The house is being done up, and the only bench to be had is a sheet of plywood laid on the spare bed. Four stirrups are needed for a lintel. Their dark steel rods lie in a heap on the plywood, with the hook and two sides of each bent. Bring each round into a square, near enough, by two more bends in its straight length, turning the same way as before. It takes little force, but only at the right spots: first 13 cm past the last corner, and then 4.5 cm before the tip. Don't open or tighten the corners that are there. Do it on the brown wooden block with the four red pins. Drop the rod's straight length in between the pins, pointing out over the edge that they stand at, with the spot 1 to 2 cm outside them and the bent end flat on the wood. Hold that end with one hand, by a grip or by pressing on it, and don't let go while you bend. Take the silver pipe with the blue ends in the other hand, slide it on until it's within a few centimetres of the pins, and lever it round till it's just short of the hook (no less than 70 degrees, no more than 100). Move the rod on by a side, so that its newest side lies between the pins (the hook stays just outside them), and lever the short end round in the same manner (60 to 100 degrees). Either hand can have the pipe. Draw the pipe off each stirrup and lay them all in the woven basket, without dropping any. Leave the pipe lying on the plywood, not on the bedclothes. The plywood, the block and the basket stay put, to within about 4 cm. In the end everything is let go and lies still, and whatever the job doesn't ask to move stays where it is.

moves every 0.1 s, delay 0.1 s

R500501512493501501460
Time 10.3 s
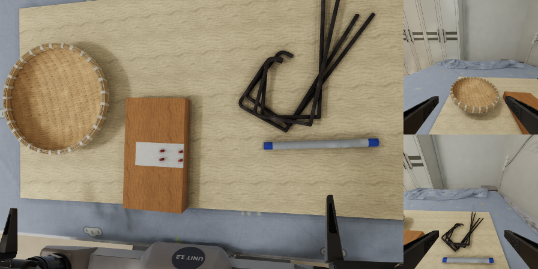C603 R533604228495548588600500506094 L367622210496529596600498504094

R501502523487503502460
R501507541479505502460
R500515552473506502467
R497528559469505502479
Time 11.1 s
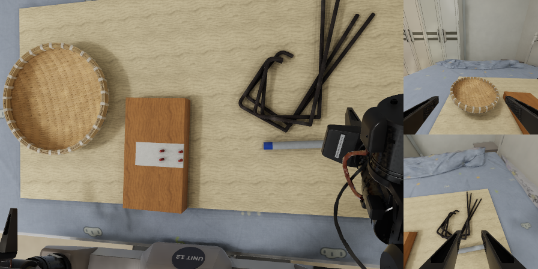C603 R532619259504590543599502487028 L367622210496529596600498504094

R494568539472505497500
R493572530473504496500
R494573525475504495500
R494571515477503495500
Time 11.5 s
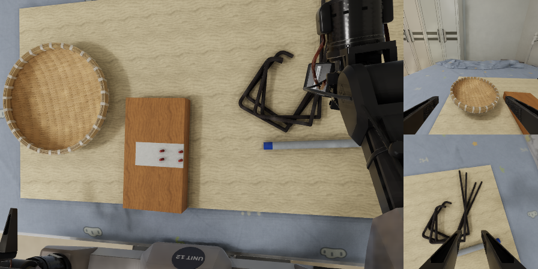C603 R530639270510598514598493481028 L367622210496529596600498504094

R495566509480503495500
R496550504485502496500
R497536502490501497500
R499518501496500499500
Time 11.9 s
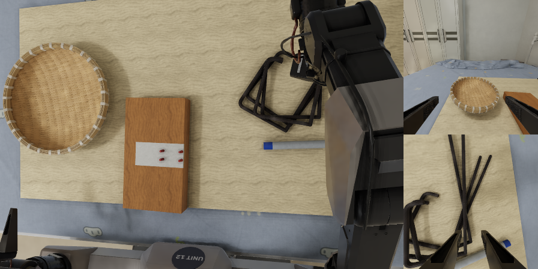C603 R528661273517598489596481480028 L367622210496529596600498504094

R500507501
hold
R500500502
R501500502
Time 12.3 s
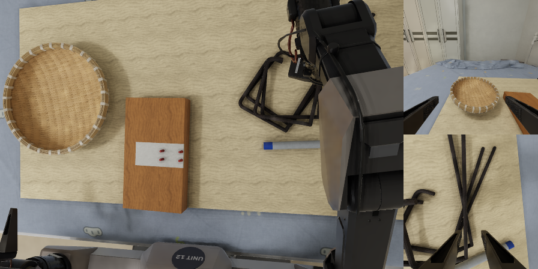C603 R528663273517598488596481480028 L367622210496529596600498504094

hold
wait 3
R499508501499500501500
R497516502499500503500
R497523501499499503500
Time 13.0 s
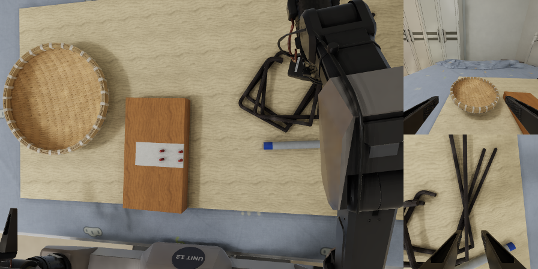C603 R527665274515598489597483480028 L367622210496529596600498504094

R499525499498499502500
R500522498
R501519498
R501514498
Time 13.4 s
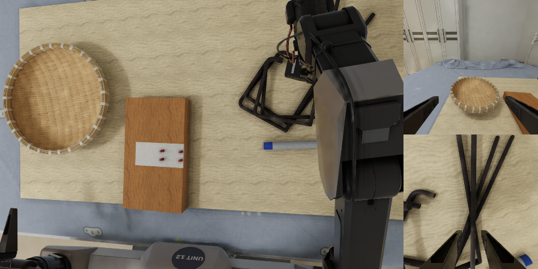C603 R526673275513598488597485481028 L367622210496529596600498504094

R502511497
R502506498499501500472
R502503498499501500472
R501502499500501500486
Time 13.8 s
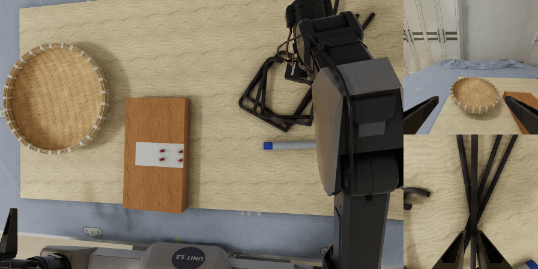C603 R527675274513598488597485481008 L367622210496529596600498504094

R500502499500500500492
R500502499500500500492
R500502499499500500492
R500497499
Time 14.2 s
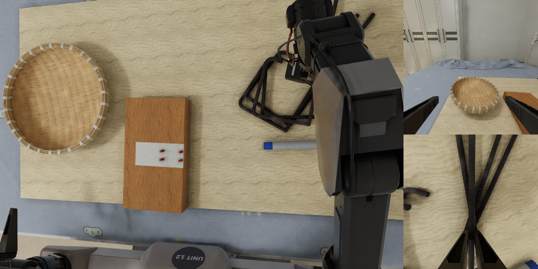C603 R527675274513598488597485481008 L367622210496529596600498504094

R500493499
R500484500
R500476500501500499492
R500469503503500498492
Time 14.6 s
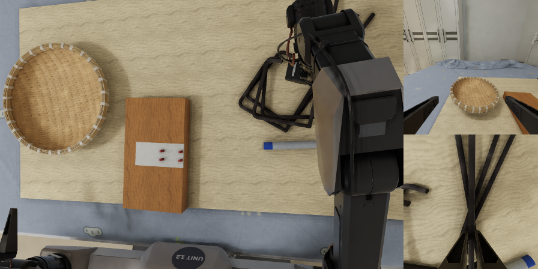C603 R527672273514598485597484482008 L367622210496529596600498504094

R500465504503500497492
R499470504503500498492
R497477504
R498485502
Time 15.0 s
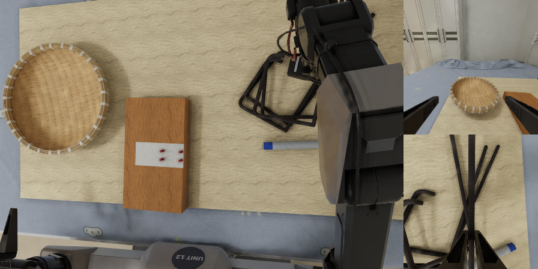C603 R528663274516598486596481481008 L367622210496529596600498504094

R499491502
R499494501
R499494501
R499494501
R499494501
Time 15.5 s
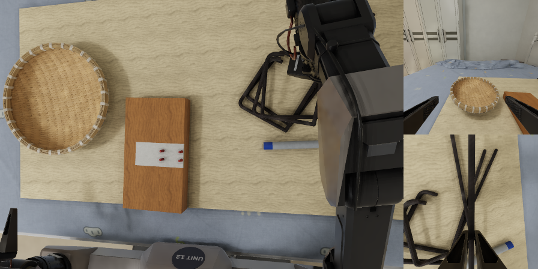C603 R528662274517598487596481481008 L367622210496529596600498504094

R499495501
R499497501
hold
hold
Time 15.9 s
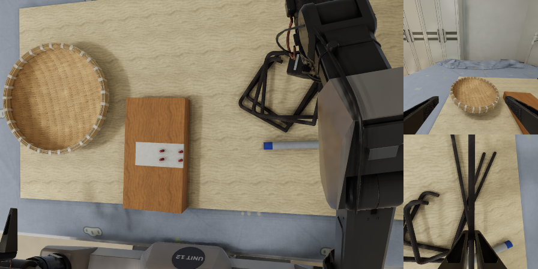C603 R527661274516598488596481481008 L367622210496529596600498504094

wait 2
R495499497500503499492
R489497494500506499492
R478495490500509501492
R471493486500512501492
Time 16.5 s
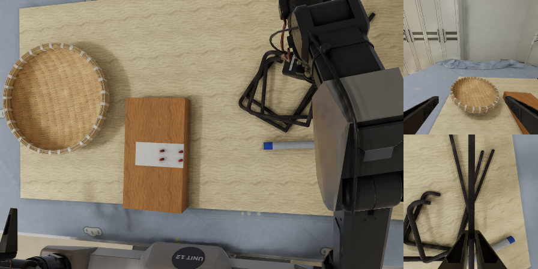C603 R523660272517598487594480471008 L367622210496529596600498504094

R461494481499516501492
R453496477499519501492
R447499474499521501492
R445500472499522501492
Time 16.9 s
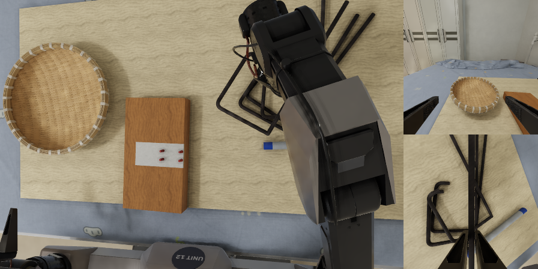C603 R509658265513598483583480448008 L367622210496529596600498504094

R444500472499523501492
R444501472499523500492
R444502472499522500492
R443502472499522501492
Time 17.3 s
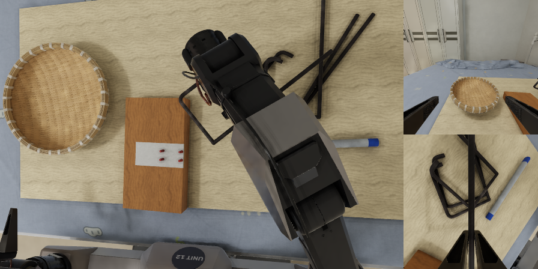C603 R485657253505598480553480418008 L367622210496529596600498504094

R443503472499523501492
R443503473500523501492
R446506475500521501492
R450507476500519501492
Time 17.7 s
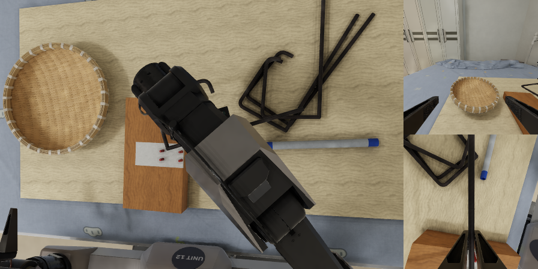C603 R463658242497598480520481404008 L367622210496529596600498504094

R459509480499516501492
R465510482499513501492
R475509488500509500492
R482508491500505500492
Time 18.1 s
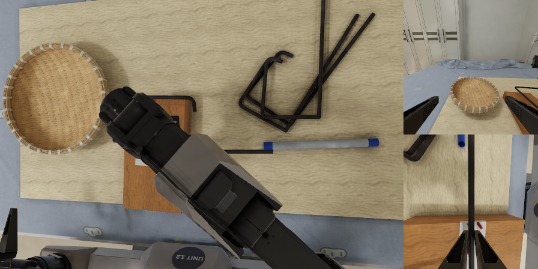C603 R451660236493598480501480402008 L367622210496529596600498504094

R490505496
R496503499
R498502500
R499501500
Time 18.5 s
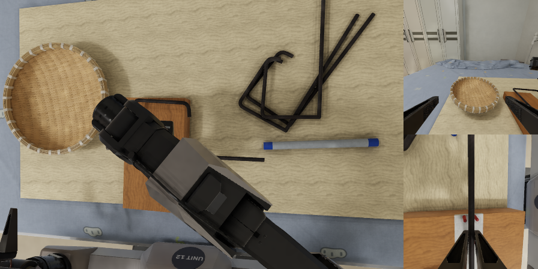C603 R447661234493598481498480402008 L367622210496529596600498504094

hold
R494503499
R490505497
R492509496
R497512497
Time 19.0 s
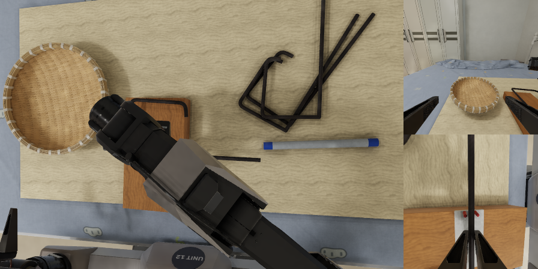C603 R445662234492598481498481402008 L367622210496529596600498504094

R500514499
R501515500
R502512501
R502509501
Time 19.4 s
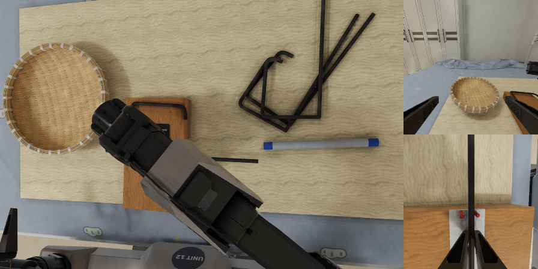C603 R444667233492598481498481402008 L367622210496529596600498504094

R502506500
R502504500
R502502500
R502502500
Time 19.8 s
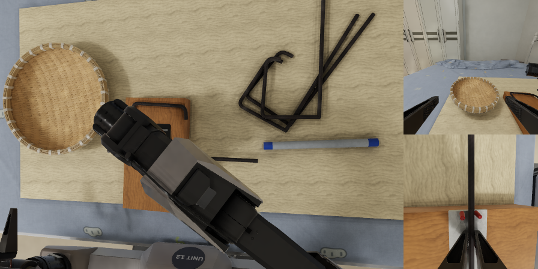C603 R444668233492598481498481402008 L367622210496529596600498504094

R502502500
R502502500
R502502500
R501501500
R502501500
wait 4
R503501500
R506501500
R506501501
R505500501
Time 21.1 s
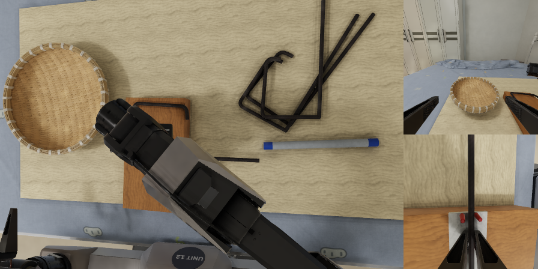C603 R445668233491598481498480402008 L367622210496529596600498504094

R502499501500501500519
R502499501500501500519
R501497501501500500513
R500496501
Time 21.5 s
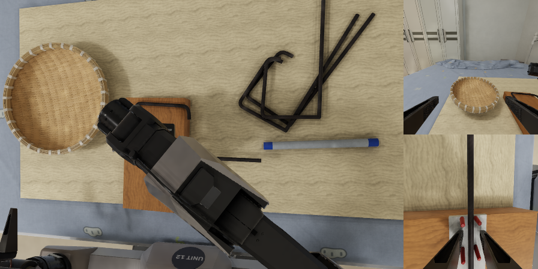C603 R446667233492598481498480402025 L367622210496529596600498504094

R499485500
R498474500
R504472502502493502500
R511477503503485503500
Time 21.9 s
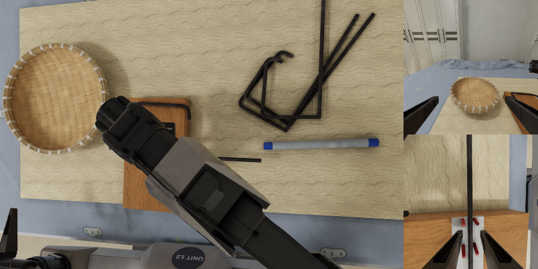C603 R448661234493598481501481402025 L367622210496529596600498504094

R524487501504475502505
R533493502505468502505
R538495503505466502505 L504496505494504502460
R540495504505466503500 L507491510488508504460
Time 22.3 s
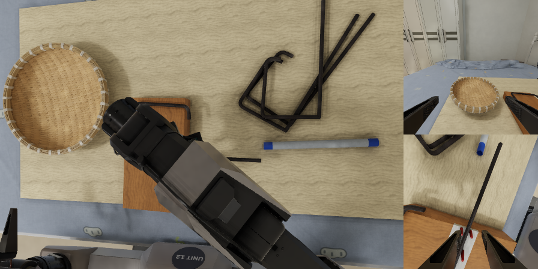C603 R460659234499599484546486412031 L368622210497531595600500503080

R539495504506465503505 L513487519481513506460
R540495504506465503500 L517488525477517508468
R539495503506466503505 L520493531476518510480
R540495503506466503500 L526497533476521510493
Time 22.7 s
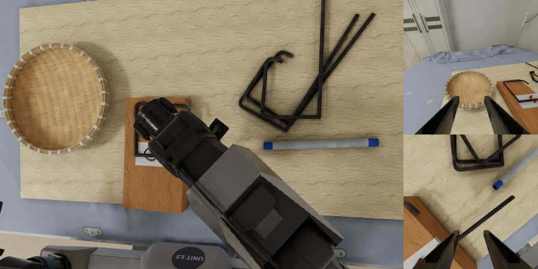C603 R475659236502600491586494449037 L374616219512554583598509480029

R538496503505465503500 L527504534476520510500
R538498503504466502500 L530507534477521510500
R536500503504466502500 L534514532477522511500
R535501503503466502500 L538518532479523511500
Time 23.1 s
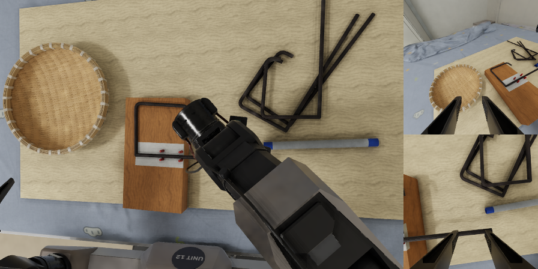C603 R490660237502600497600498503038 L384617231523577559586513450029

R534502503502466502500 L541523528480524512500
R533503504502466502500 L543527525480524512500
R533504503502466501500 L547533519481524512500
R532505503501466501500 L549536516482524511500
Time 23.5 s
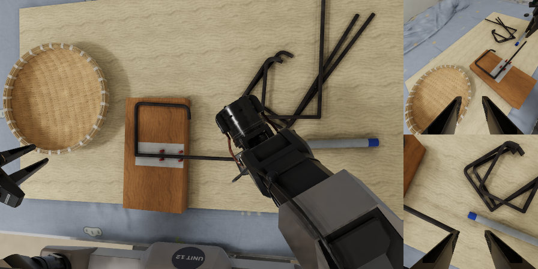C603 R502661238501600498587500549038 L398623239525591534566510426029

R531506503501465501500 L550541508482526511500
R531506503501466500500 L551543504483526511500
R531507502501466500500 L551547495484526512500
R531507503500466501500 L550549490485526512500
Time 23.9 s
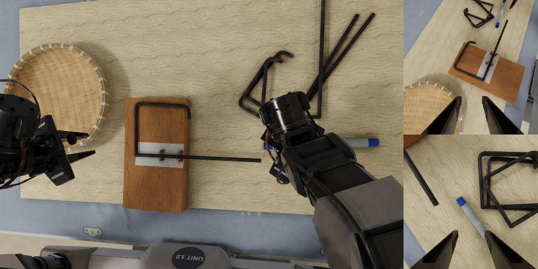C603 R516665239500600499542501591038 L419638242517598504531498405029

R530506503500469500500 L545549484485525511500
R527506504501472500500 L541548481486523510500
R519505503501480500500 L530538483490517508500
R513504502500488500500 L520528486493512506500
